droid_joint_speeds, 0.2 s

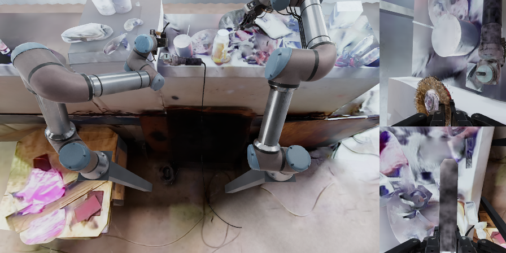R joints 86 -49 50 -89 -67 -96, 778 -320 230, -1 39 -92, -100 -3 0, 20. L joints 44 -66 103 -164 -60 -125, 682 185 202, 72 -2 -69, -69 -2 -72, 9. Camera -203 -17 1087, 37 0 -93, 1 -100 0

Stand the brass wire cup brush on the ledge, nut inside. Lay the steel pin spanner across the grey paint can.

[0.48, -0.02, 0.15, -0.75, -0.31, 1.57, 1.00, 0.19, 0.09, 0.09, -0.31, -0.14, 0.15, 1.00]
